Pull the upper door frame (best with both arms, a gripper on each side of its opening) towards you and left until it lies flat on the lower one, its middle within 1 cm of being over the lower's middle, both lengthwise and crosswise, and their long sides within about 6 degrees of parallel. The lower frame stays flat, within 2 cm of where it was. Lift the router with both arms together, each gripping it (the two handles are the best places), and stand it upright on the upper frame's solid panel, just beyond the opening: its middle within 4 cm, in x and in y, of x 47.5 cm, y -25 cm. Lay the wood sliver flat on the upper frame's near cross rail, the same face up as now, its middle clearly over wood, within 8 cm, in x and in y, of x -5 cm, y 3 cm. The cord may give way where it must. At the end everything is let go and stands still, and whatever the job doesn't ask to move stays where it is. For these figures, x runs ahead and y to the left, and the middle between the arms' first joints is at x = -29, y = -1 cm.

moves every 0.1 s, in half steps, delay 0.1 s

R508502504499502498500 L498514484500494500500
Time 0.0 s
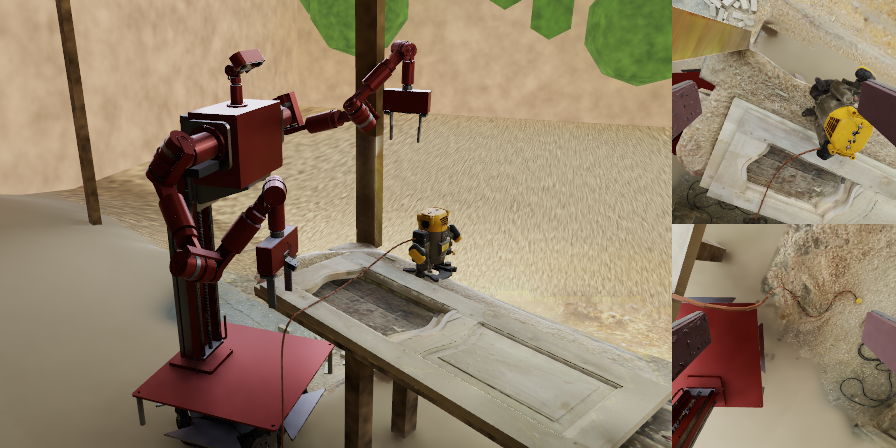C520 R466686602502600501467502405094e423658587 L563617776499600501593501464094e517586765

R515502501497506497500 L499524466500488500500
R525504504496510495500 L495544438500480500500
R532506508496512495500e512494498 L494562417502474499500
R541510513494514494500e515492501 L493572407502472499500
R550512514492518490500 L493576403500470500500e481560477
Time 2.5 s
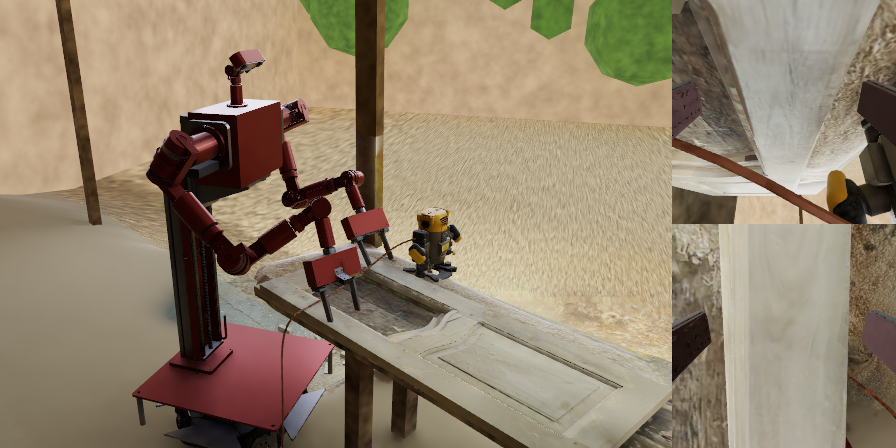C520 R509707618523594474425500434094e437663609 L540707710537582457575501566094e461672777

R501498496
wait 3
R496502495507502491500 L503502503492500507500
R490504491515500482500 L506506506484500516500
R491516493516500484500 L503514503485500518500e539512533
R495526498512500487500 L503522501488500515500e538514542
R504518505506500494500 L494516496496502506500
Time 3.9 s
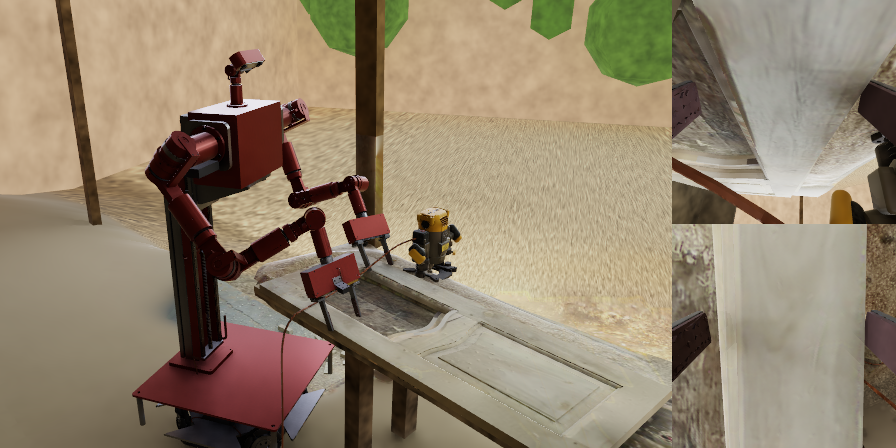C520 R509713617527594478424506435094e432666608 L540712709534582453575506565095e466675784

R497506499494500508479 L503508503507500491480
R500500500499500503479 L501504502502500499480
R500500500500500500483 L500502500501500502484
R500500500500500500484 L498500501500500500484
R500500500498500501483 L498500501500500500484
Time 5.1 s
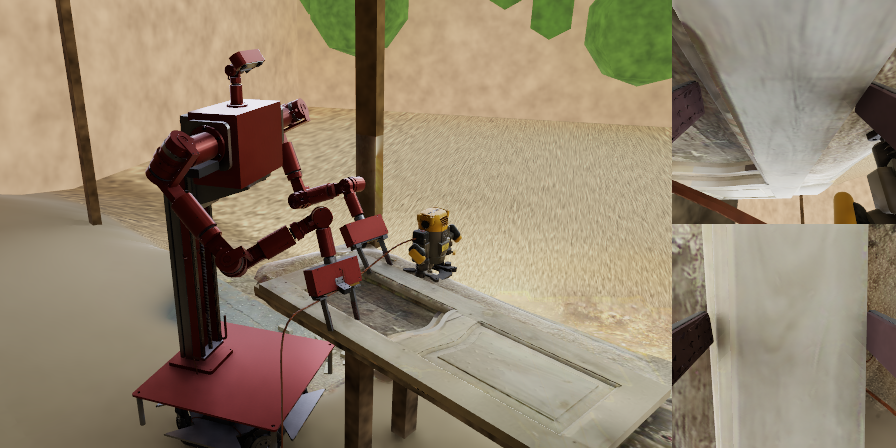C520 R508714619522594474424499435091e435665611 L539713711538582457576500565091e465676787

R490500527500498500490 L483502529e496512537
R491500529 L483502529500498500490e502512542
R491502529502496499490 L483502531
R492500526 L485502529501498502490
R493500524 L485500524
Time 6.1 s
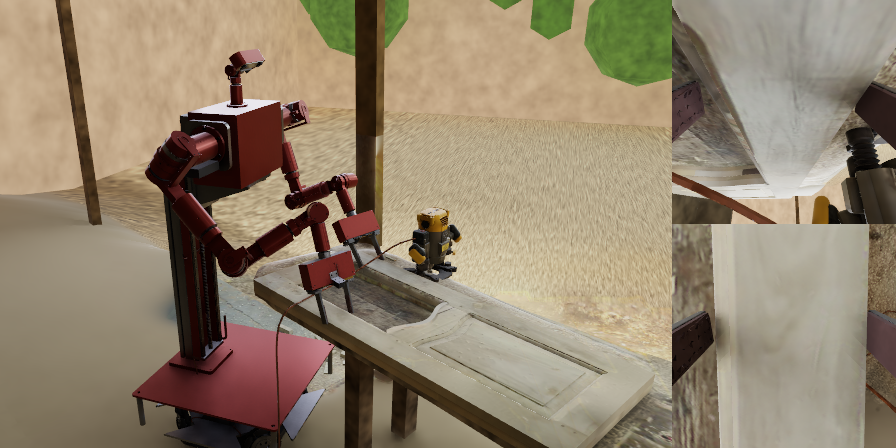C520 R504714628522594475425499433091e435667616 L533713720539582457574500567091e461679797

hold
hold
hold
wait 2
R500484500 L500480500
R500470500 L500458500
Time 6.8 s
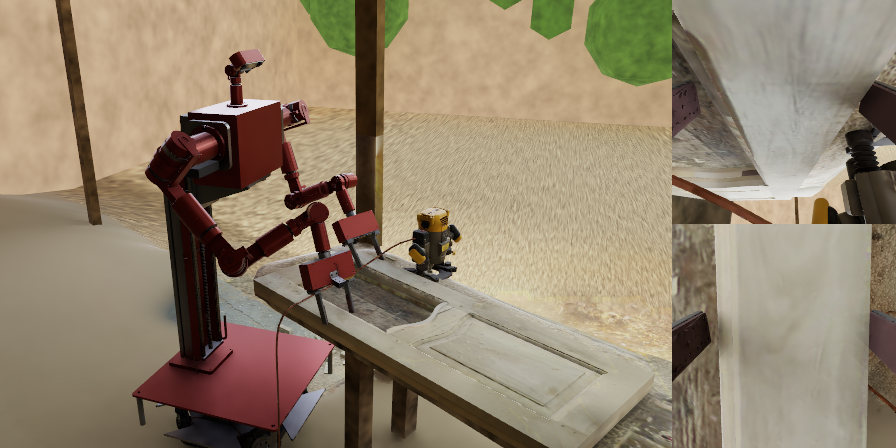C520 R505713628522594475426500433094e435667615 L533713721538582458574500567096e462679796

R503456501 L517452530504488499483
R502448499 L532454561508476499483
R502458499 L551472584517474511468
R500472500 L567490599523476522472
R500486500 L571500587524488532468
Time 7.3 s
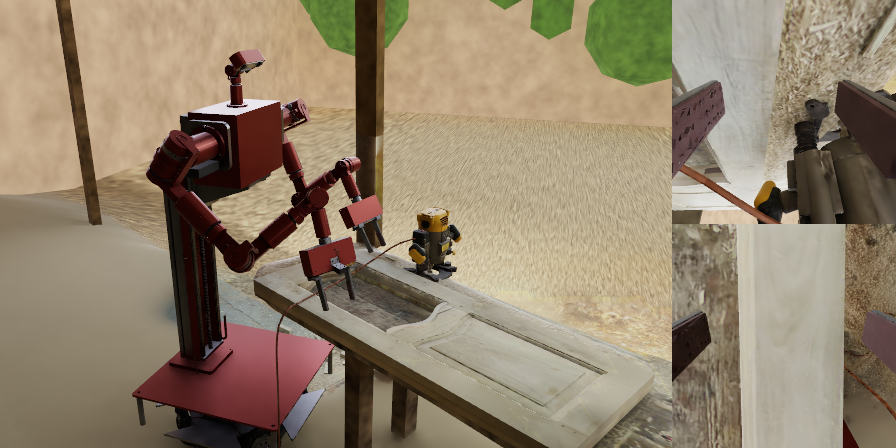C520 R505702628522594474425500433094e440663615 L542703737537589475561497579057e473676792

R500496500 L569512575523500541477
L544518542511502526490
L517524513503500508500
L501518502
L500504500
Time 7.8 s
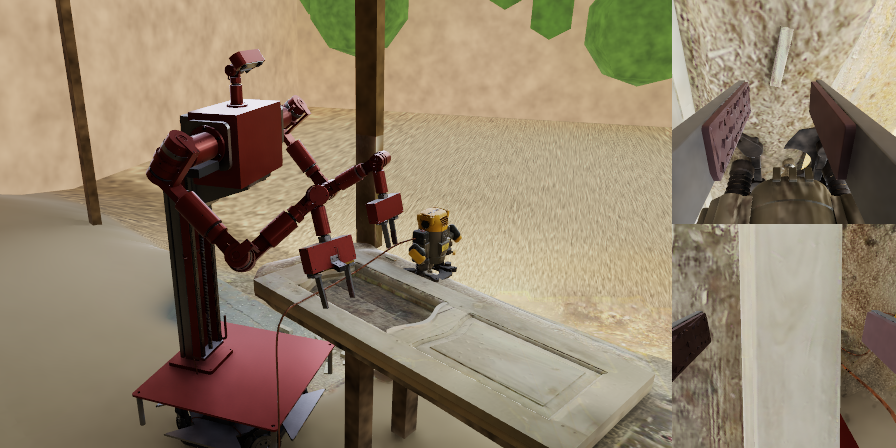C520 R505702628523594474426500433094e440663615 L552708749519597485561500579035e490669791

hold
hold
L501522502
L501544502500498500500
L498546501
L498542501
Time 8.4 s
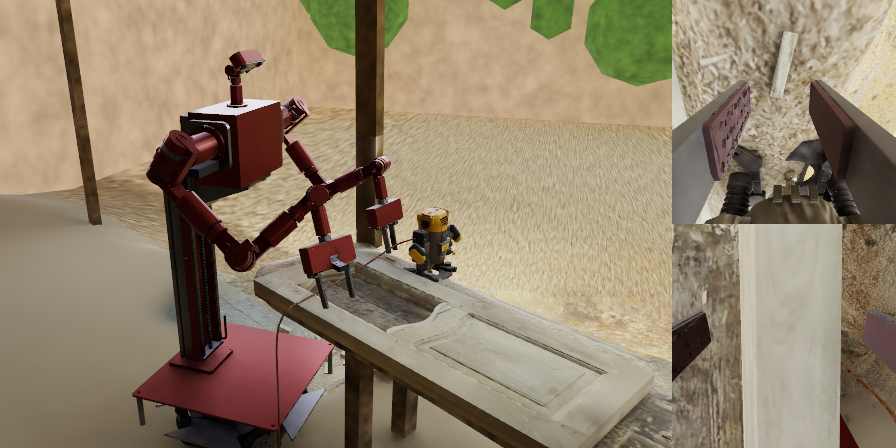C520 R505702628523594475426500433094e440663615 L553714748519597485561500579034e488670791

L498532501500500500493
L498524501501500502493
L500512500
hold
hold
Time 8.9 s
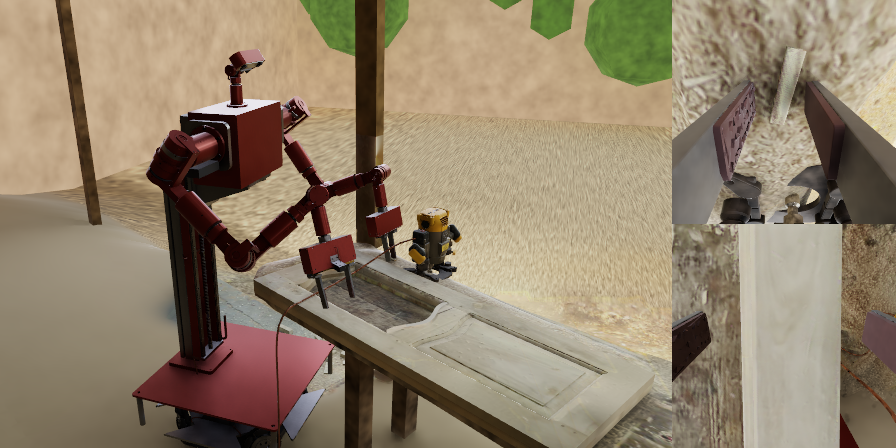C520 R505702628522594475426500433094e440663615 L552720748518597485561501579029e486672792

hold
L500500500499500498478
L500500500500500500478
L499500498500500500493
L500500500
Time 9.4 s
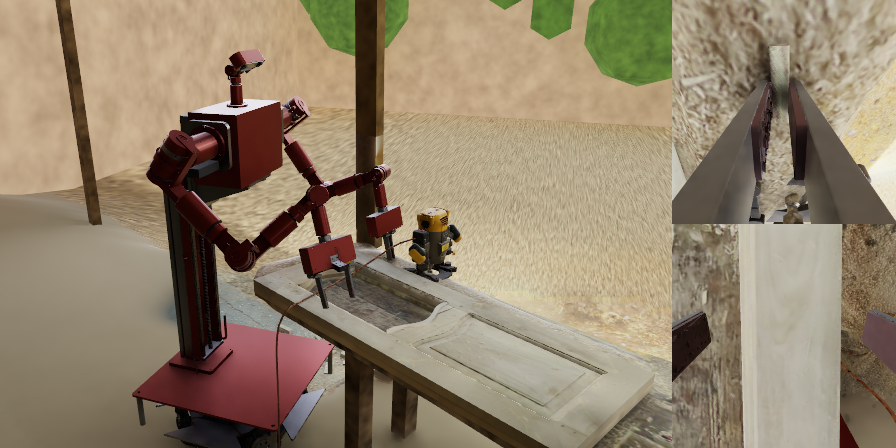C520 R505702628522594475426500433094e440663615 L552720748519597485561500579009e486672792

hold
hold
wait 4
L499480498
L500460500
L502438499
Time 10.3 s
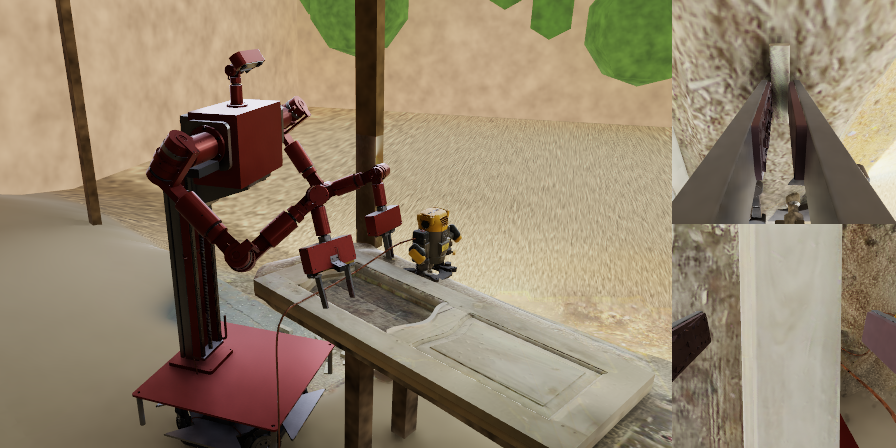C520 R505702628522594475426500433094e440663615 L551718749518597485561500579009e486672792

L500422500
L471430491
L443444482
L412472474500504500500
L393496468500506500500
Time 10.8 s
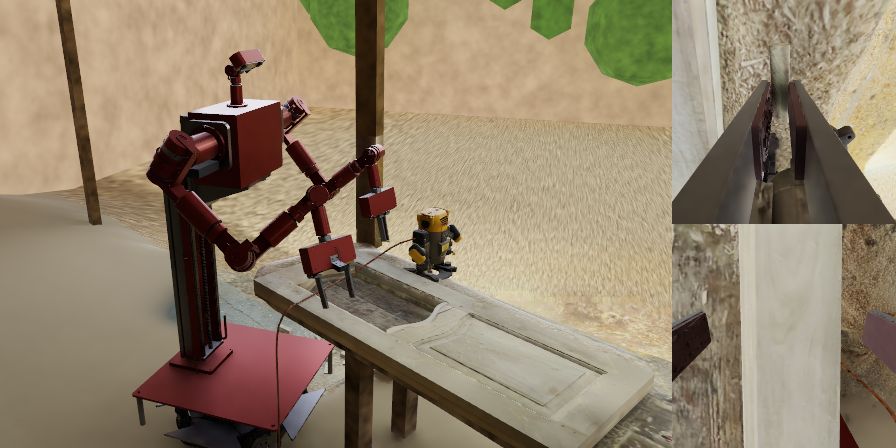C520 R505702628522594475426500433094e440663615 L544701746519597485561500579009e487669788

L384504465501506502500
L387502462
L390504454500504500500
L394506446500506500500
L398506440500506500500
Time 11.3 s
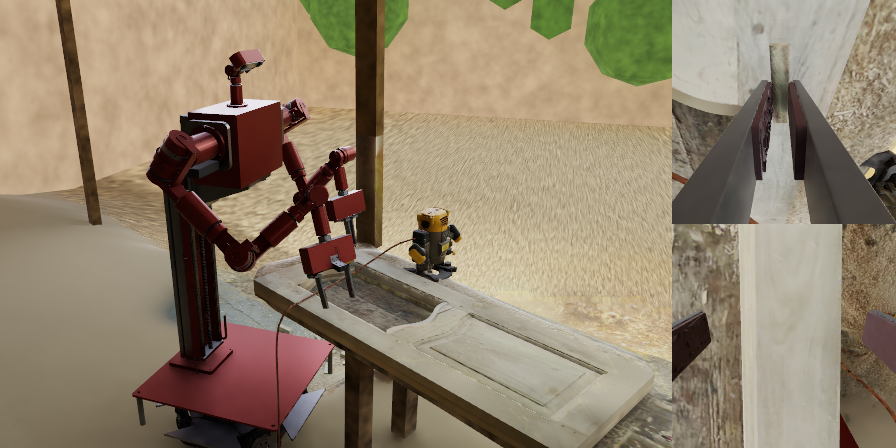C520 R505702628522594475426500433094e440663615 L514701735518597485565500576009e469674783

L402504439500506500500e458500483
L421508450e478500493
L439512460500504500500
L465522478
L485532493
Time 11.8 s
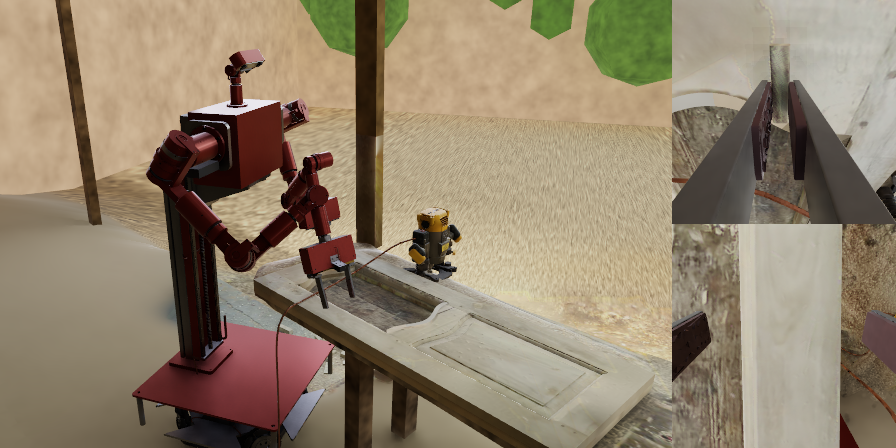C520 R505702628522594475426500433094e440663615 L491704721518597483569500573009e459674780

L495532498e518512526
L500530500e526510527
L503516501
hold
hold
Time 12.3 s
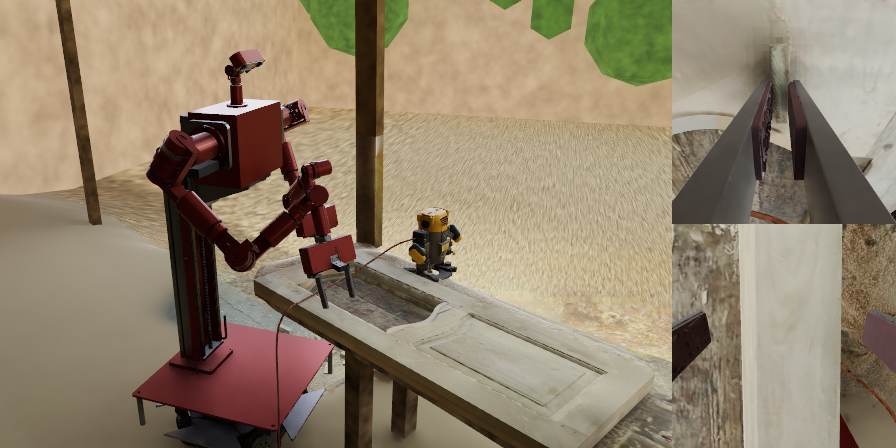C520 R505702628522594475426500433094e440663615 L491710721518597484568500574009e460676784

hold
L500500500500500500518
L500500500500500500518
L500500500500500500507
hold
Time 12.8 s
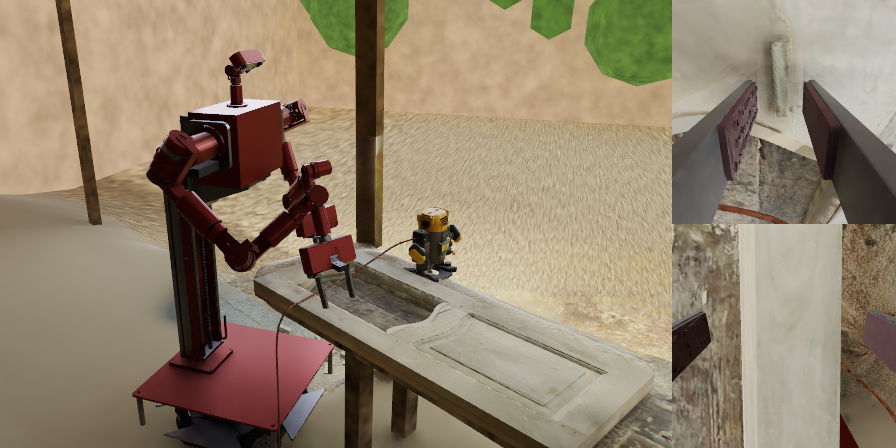C520 R505702628522594475426500433094e440663615 L491710721518597484568500574027e460676783

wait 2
R508498512501500496500 L500478500500500500506
R519496523503500490500 L500458500500500500506
R529492539505502483500 L527454510485484499514
R537490551507504478500 L557460522469470496512e517514543
R549488566510504473500 L573474532460460495515e503526573
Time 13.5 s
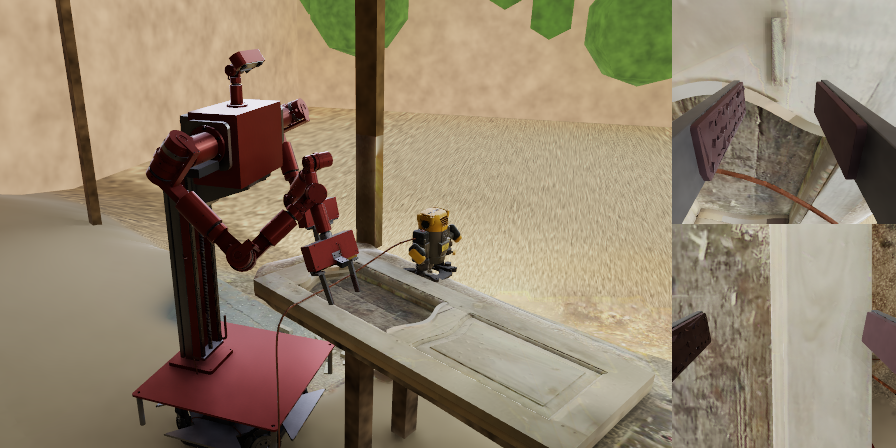C520 R510700634531592477425509434094e440664618 L495702722520595477562506578043e460675784

R556486574510504469500 L583486536456454494512
R559484577510504469500 L586492540454450495516
R559484577510506469500 L582492539454452497512
R558484579512504468500 L584490540454454495515
R556484580512504468500 L584490538454452495512
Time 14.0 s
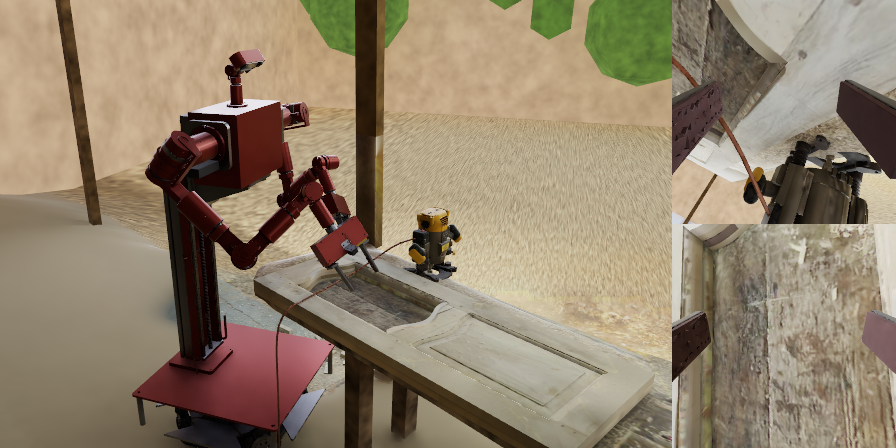C520 R526696654556581483429537440094e438667629 L518697731540578452524542588072e451680804

R553484579520504467500 L584492540456452494516
R552486581526500465500 L586492540456452494512
R543490574532498465500 L595488534455452493506e440486487
R535490568537496468500 L608488534456452488500e456486465
R531492563538494470500e462520488 L614488530455452486500
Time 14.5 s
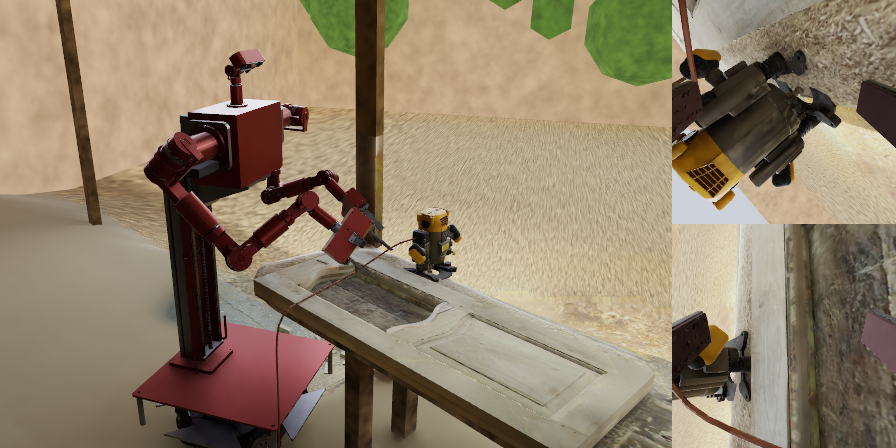C520 R540691677580560501446571455094e432672636 L544694742569551449492576565093e436679810

R531492563540494469500e463518490 L621486529457450486500
R528494560538494470500 L622486527459450485500
R528492560536494470500 L622484527458452483500
R524494551530496477500 L611484525461456484500
R519494542525496481500 L601486522464460487500
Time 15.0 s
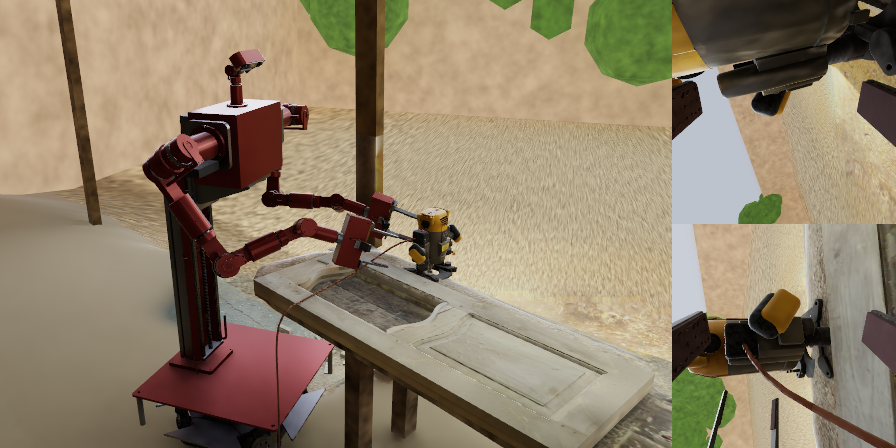C520 R548689693593530523473595485094e422676637 L579691751595521475483597518094e441676793

R513494530518496485500 L573486515473472490500
R507496519512498492500 L546488509485482493500
R503498509505500496500 L521492505494492496500
hold
hold
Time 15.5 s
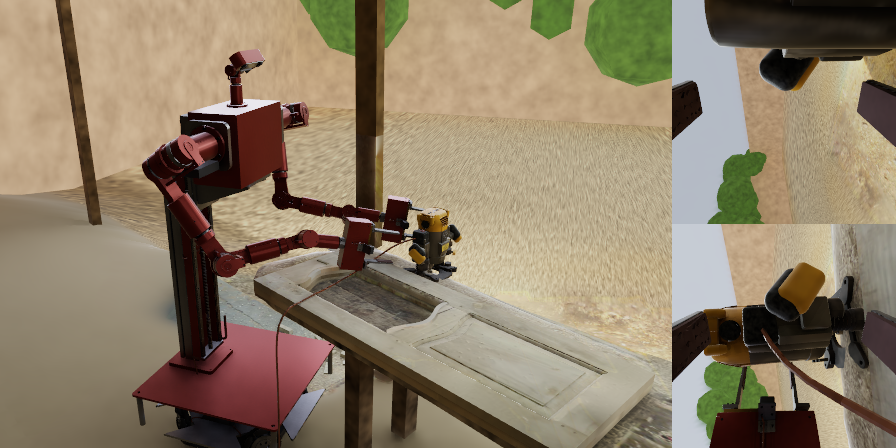C520 R550688698594520527481598494094e421676641 L590690753598513488487599502094e450674783

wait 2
R517510505 L518508498
R533518510 L535516496
R547522513 L547518496
R555522519 L558520496
R550516516 L554514496
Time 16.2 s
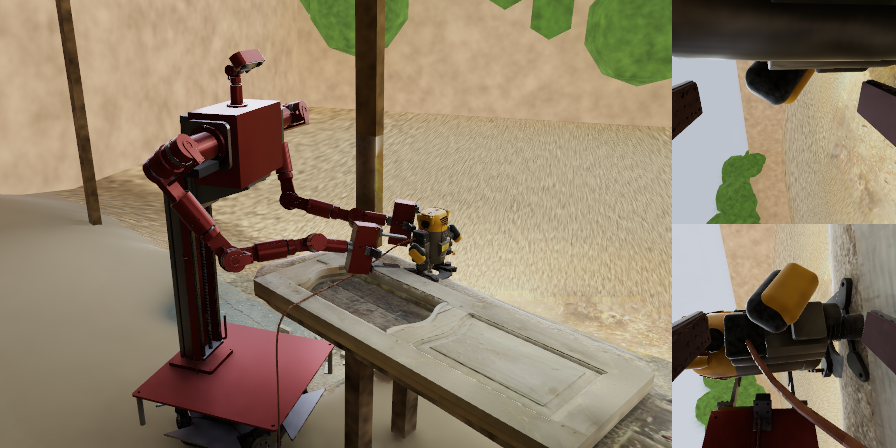C520 R560694701594520527481598494094e428673645 L600694751598514487487599502094e459675784

R543508514 L545506497
R536506511 L537504496
R529504511 L531502498
R517500507502500499460 L518500498500500500460
R505498502502500499460 L506498500500500500460
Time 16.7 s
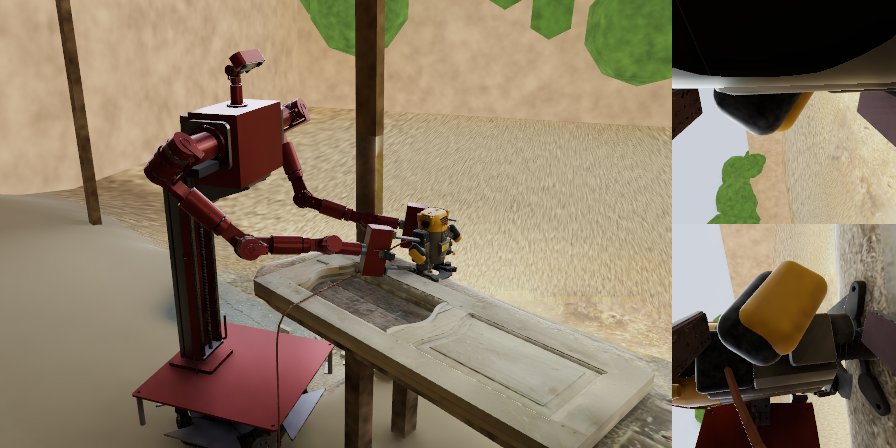C520 R568695703594519527481598494077e436667652 L608695750598513487487599502078e470674785

R500500500500500500460 L500500500500500500460
R500500500500500500460 L500500500500500500460
R499500498500500500460 L500500500500500500460
R499500498498500501460 L500500500500500500460
hold
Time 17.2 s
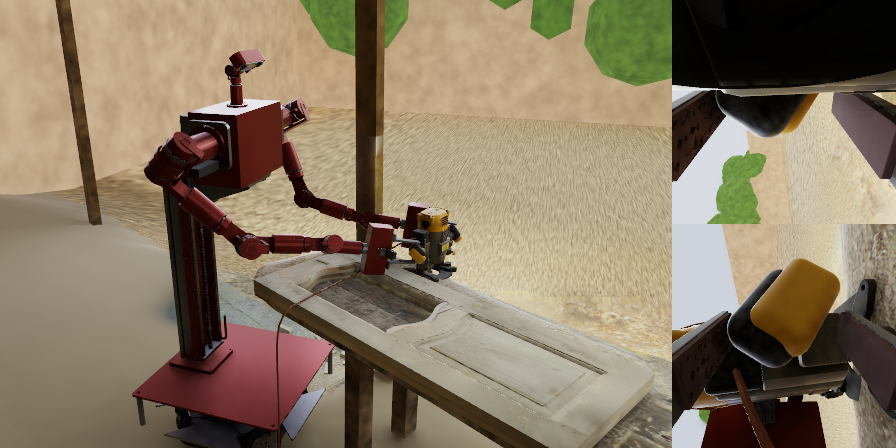C520 R569694704594519527482598495064e436667652 L609695750598513488487599502062e470674785

hold
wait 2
R501488502 L501486502
R503474503502502499490 L503470503
R506462504501504497490 L504458505
R505450507501504496490 L507444508499502498490
